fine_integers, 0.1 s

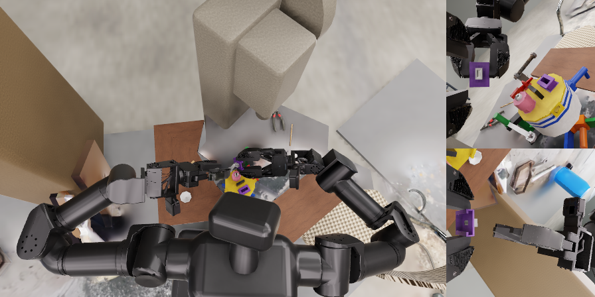R 316 8 280, -4 98 -21, 69 18 70, 32. L 290 66 310, 34 -80 -50, 49 60 -63, 42. Camera 20 58 1302, 32 1 -95, 6 -100 1
31614,774,28036,-7554,-19861,-15736,3243,29024,6583,31000,4078,22947,-11312,4162

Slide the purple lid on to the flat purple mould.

31379,922,27911,-7515,-19838,-15671,0,29355,5875,30695,4087,22928,-11318,4052
